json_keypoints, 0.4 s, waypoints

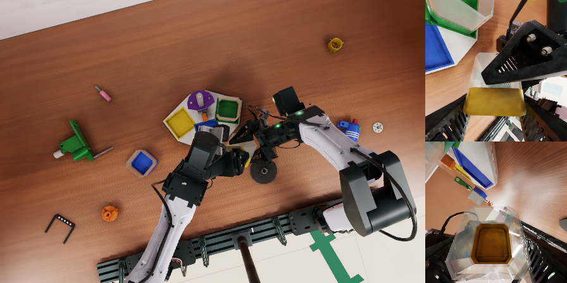R 251 -57 80, -14 92 -37, -74 -35 -58, 80. L 240 -43 94, 5 -69 -73, -20 -72 67, 64. Camera 263 22 888, 4 -1 -100, -26 -97 0
{"right": {"points": [268.3, -167.6, 123.9, 288.1, -40.0, 108.9, 214.3, -74.6, 50.9]}, "left": {"points": [234.2, 39.7, 181.3, 231.7, -72.8, 122.1, 248.7, -12.5, 66.3]}}

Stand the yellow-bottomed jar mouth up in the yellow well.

{"right": {"points": [269.5, -167.2, 124.3, 289.4, -39.2, 113.3, 214.8, -71.8, 55.0]}, "left": {"points": [234.0, 39.8, 181.4, 232.8, -68.8, 118.7, 247.6, -16.5, 70.1]}}
